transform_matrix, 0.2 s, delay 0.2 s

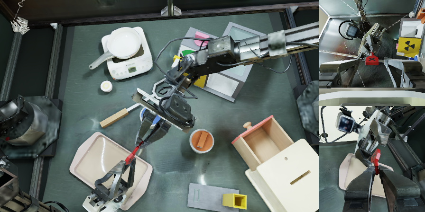R -102 86 190, -73 60 -34, 42 78 47, 5. L -144 119 170, 72 -60 35, 26 -23 -94, 48. Camera -222 9 732, 36 5 -93, -3 -100 -7
right matrix: -0.544 0.420 -0.726 -0.102 -0.195 0.779 0.596 0.086 0.816 0.466 -0.342 0.190; gripper: 0.005
left matrix: -0.641 0.261 0.722 -0.144 -0.767 -0.231 -0.598 0.119 0.011 -0.937 0.348 0.170; gripper: 0.048

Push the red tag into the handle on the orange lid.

right matrix: -0.545 0.419 -0.726 -0.102 -0.196 0.778 0.596 0.086 0.815 0.467 -0.342 0.190; gripper: 0.000
left matrix: -0.645 0.269 0.715 -0.143 -0.765 -0.224 -0.604 0.120 -0.003 -0.937 0.350 0.168; gripper: 0.015
